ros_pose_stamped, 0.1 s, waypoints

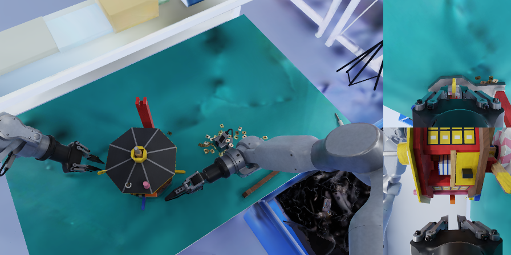R 340 58 123, -39 92 -1, 4 1 -100, 17. L 468 261 98, -6 -56 -83, 99 -14 2, 21. Camera 167 11 906, 45 -5 -89, -12 -99 0
right_pose: {position: {x: 0.3400, y: 0.0576, z: 0.1229}, orientation: {x: -0.694, y: -0.156, z: 0.126, w: 0.692}}
right_gripper: {position: 0.0173}
left_pose: {position: {x: 0.4682, y: 0.2614, z: 0.0976}, orientation: {x: 0.725, y: 0.623, z: -0.217, w: 0.200}}
left_gripper: {position: 0.0214}

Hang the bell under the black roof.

right_pose: {position: {x: 0.3386, y: 0.0537, z: 0.1225}, orientation: {x: -0.694, y: -0.155, z: 0.135, w: 0.690}}
right_gripper: {position: 0.0174}
left_pose: {position: {x: 0.4683, y: 0.2615, z: 0.1004}, orientation: {x: 0.721, y: 0.624, z: -0.220, w: 0.204}}
left_gripper: {position: 0.0223}
